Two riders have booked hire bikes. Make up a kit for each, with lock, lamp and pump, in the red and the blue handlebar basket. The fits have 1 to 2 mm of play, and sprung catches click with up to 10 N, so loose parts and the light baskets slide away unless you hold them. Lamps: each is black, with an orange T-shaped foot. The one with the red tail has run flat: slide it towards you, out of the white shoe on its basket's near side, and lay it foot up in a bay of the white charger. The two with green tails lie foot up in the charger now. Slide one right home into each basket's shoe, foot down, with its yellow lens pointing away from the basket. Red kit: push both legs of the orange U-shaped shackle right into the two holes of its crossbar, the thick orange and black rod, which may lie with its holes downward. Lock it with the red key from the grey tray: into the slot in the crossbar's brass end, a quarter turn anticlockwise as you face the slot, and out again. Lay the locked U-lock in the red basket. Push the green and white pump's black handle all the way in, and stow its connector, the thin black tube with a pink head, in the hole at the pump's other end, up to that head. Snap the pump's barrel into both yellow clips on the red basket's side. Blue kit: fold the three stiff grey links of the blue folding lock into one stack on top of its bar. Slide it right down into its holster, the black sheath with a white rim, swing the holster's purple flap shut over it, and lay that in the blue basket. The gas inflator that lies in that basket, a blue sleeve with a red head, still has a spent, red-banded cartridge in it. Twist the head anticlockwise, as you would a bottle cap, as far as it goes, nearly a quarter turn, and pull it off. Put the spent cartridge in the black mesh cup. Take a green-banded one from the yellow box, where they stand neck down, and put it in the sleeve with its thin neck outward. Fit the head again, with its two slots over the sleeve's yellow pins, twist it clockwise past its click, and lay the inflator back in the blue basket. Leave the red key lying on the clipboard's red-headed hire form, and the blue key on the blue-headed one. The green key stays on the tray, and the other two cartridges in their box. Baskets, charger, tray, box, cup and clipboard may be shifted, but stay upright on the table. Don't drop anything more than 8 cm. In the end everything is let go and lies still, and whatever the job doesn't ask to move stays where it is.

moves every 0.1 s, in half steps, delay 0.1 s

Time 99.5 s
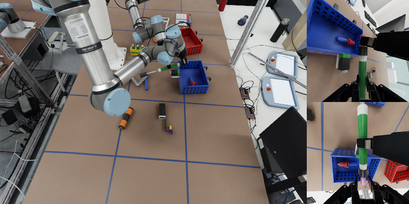C555 R551706477537589526477481596035 L526713471528565429505426433022

R446404452503490490500 L556486664468452546490
R425400427506476474500 L566486693463444553490
R407400408510462459500 L571484710461440559490
R386406428516452444500 L573484719460438560490
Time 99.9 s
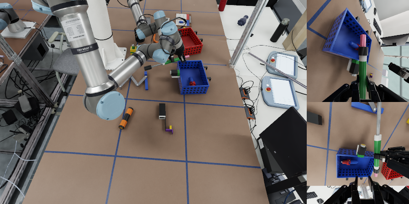C555 R544695471541586530470482594035 L534712491531561427532421447022

R371414454522446433500 L574482722459438562490
R362430516525448430500 L567484702464444555490
R357446568528452430500 L559484680466450549490
R368464615527462437500 L542488628477464535490
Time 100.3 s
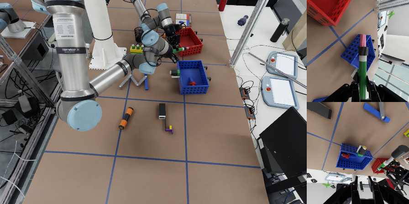C555 R529686467554570547445486583035 L543711516535557426561426472022

R381480646527470447500 L525490581484476523490
R401492644524478457500 L514494544490488513490
R417498636520482465500 L505496522495494506490
R443504598513488477500 L501496508
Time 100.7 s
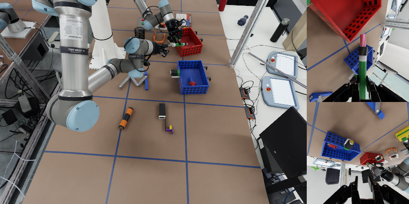C555 R516683484560551561433491574035 L546710526537556426570431483022

R463504563508492486500 L500496503
R478504534505496494500
R489504517
R494502508
